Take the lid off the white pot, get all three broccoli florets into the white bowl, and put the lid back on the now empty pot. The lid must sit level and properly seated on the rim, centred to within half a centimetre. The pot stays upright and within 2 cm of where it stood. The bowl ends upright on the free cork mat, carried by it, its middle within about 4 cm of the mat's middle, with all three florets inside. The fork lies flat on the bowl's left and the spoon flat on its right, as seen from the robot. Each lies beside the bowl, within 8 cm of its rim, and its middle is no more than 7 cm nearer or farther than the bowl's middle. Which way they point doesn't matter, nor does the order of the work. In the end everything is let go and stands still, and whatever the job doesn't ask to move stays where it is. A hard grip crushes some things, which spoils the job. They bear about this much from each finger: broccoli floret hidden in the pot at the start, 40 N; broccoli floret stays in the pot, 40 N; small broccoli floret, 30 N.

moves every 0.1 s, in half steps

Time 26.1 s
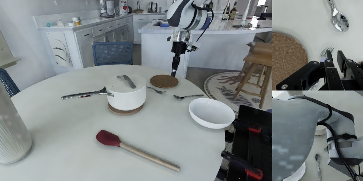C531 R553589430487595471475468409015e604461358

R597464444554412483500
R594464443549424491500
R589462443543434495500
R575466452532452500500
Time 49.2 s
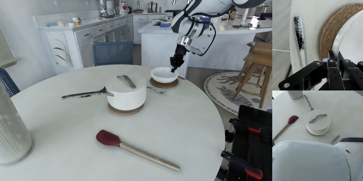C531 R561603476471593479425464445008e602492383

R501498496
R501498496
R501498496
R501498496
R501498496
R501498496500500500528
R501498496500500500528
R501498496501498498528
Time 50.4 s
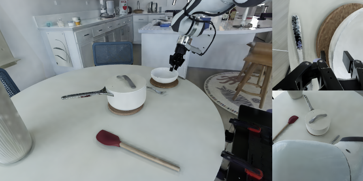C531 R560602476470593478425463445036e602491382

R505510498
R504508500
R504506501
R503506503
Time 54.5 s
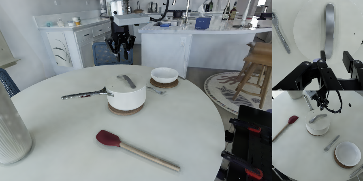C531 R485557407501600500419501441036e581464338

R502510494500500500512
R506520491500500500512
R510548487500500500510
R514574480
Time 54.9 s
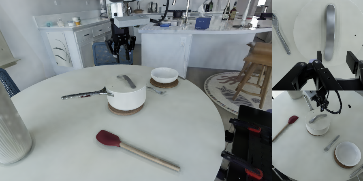C531 R486560406502600500419501441048e580465338

R513598479
R510608480
R506596485
R503580488
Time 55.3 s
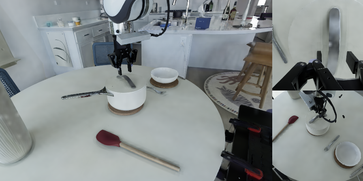C531 R487573405503600500420502441048e578467339

R501556492500500506500
R498540493500500506500
R498522493500500506500
R498512493499500508500
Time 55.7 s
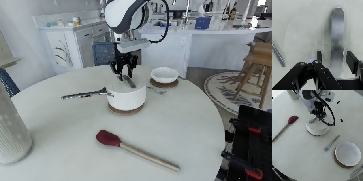C531 R488580405504600500420503440048e576469339

R498506493499500508500
R499504491499500508500
R499504491499500508500
R499504491499500508500
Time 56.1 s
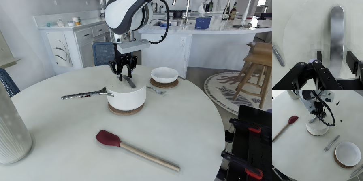C531 R487581405502600501420502441048e576469339

R502502490
R504498491
R505492493
R504490495
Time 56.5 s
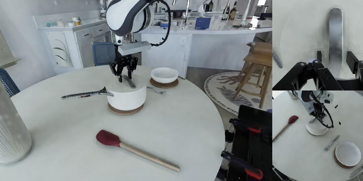C531 R487582404500600500419500441048e577469339

R503492497
hold
hold
R499504502
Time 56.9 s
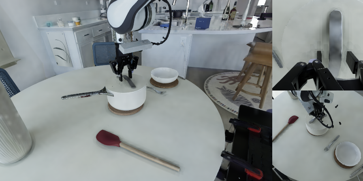C531 R488580403500600500420500440048e578467339

R499504502
R497504503
R497502503
R497502503
R497502503
R497502503
R497502503
R497502503501500498460
R497502503501500498460
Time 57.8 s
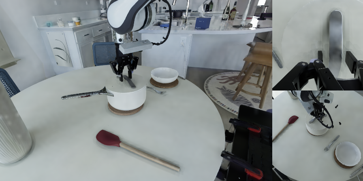C531 R488580403500600500420500440040e578467339

R497502503501500498460
R497502503501500498464
R497502503501500498474
R497502503501500498478
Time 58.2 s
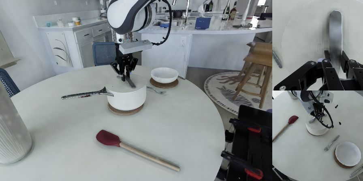C531 R488581403500600500420500440022e578468339

R497502503501500498478
R499502504501500498478
hold
hold
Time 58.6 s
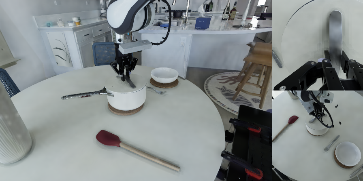C531 R488581403500600500420500440022e577468339

hold
hold
R501490503
R501478503
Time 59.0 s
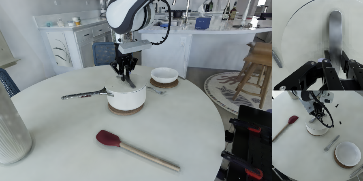C531 R488581403501600500420500440022e577468339

R501450503
R501422503
R514406493
R529398481
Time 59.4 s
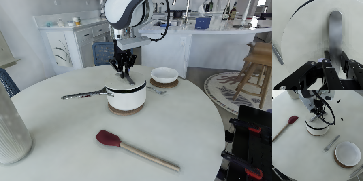C531 R487577404501600500421501439022e577468339

R572414453
R608432429
R645452400
R667464383
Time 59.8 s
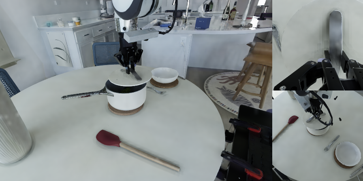C531 R497570399503600500420503439022e586459335

R679472373498502506490
R686476367499502508490
R683494368499502508490
R678512371501502509490
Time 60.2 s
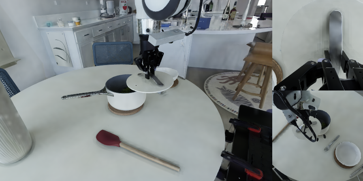C531 R516570387505600500420504440022e602449329

R644550391500502511490
R610580412500502511490
R569616439500502511490
R541638460501502509490
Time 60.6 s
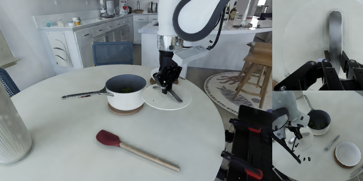C531 R533581376503600500420503440022e611445325

R519640473500502506490
R507636481
R502606490
R500578494
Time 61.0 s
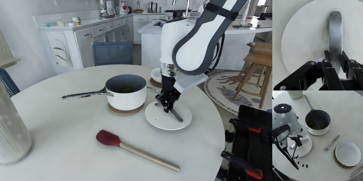C531 R536605372503600500420503440022e596451329

R498546499500500506490
R495524502500500506490
R494504504499500508490
R499496502500500506490
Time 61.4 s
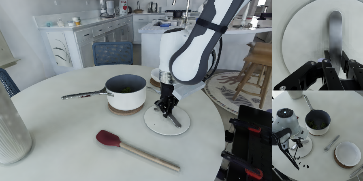C531 R535610372503600500420502440022e591454331

R502496501500500506490
R503496499
R503496499
R503496499
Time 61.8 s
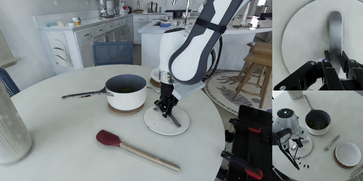C531 R534610373502600500420501440022e591455331

R505496498
R508496497
R509496495
R509496495
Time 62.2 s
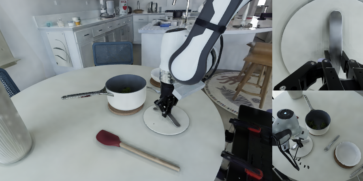C531 R534610373500600500420500440022e591455331

R509496495
R509496495
R509496495
R509496495
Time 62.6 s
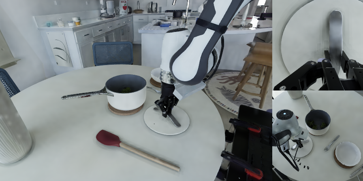C531 R534610373500600500420500440022e592454331

R507496494
R503496497
hold
hold
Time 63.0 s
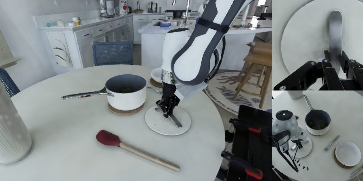C531 R536610372500600500420500440022e592454331

R496496500
R496496500
R496496500500500500526
R496496500500500500526
R496496500500500500526
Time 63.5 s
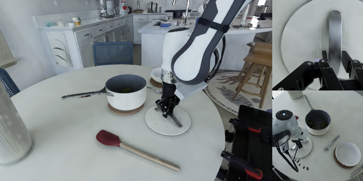C531 R535610372500600500420500440031e592454331

R498500499501500498517
R501504498499500497508
R503506499
R500506500
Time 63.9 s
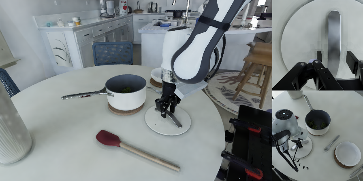C531 R535609372500600500420500440048e593453331

R499506502
R499506504
R499506504
R497506503
R497504503
R497490503
R497474503
R496434505502508501500
R494396504502514501500
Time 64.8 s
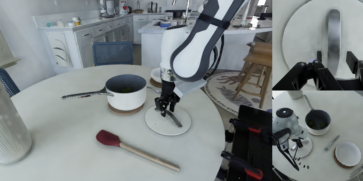C531 R535606373501600500420501440048e595452330

R470360521501532503500
R448338533499546502500
R419350558499560504500
R396372577499568502500
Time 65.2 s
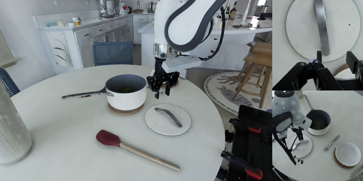C531 R526585379500600500409500459048e603448328

R382400591502574501500
R372422595501578498500
R364438599501576498500
R357446600499574497500
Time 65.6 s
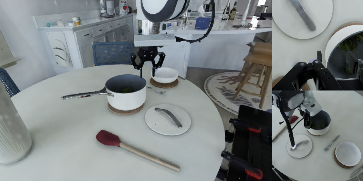C531 R513571391500600501400500491048e600450329

R367456591498560499500
R377462582498550499500
R401474564498536499500
R423484549496524499500
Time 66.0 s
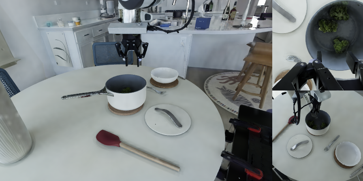C531 R496563403501600501402500518048e587458333

R449494531496516500500
R467502519496510500500
R479504509497506503500
R484504502497504503500
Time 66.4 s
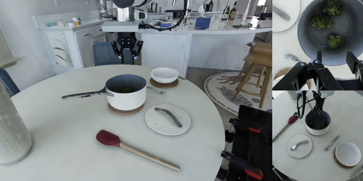C531 R492562407502600501402501522048e583462335

R487504499497504503500
R488502497497504503500
R490504498
R494502500
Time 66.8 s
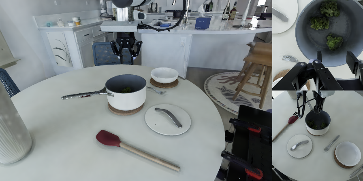C531 R491562407501600500403501523048e582462336

hold
hold
hold
hold
hold
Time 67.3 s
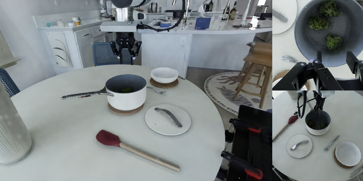C531 R490562407500600500403500523048e582463336

R497512501503496499523
R495524507503492499523
R487550516510476497520
R481572527518462498511
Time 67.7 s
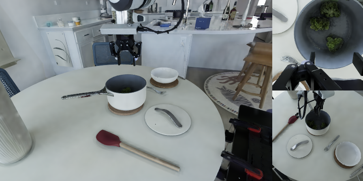C531 R490566407501600501402501520069e580464336

R475588535524448499500
R476596538530442499500
R482600536530438501500
R488600530531436504500
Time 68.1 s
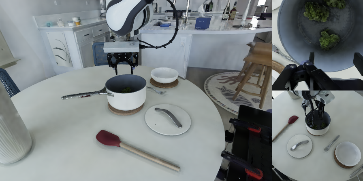C531 R485580412500599513400500495071e575470338

R492604525525444503500
R498606521520454504500
R500610517514468503500
R501612520510478502500
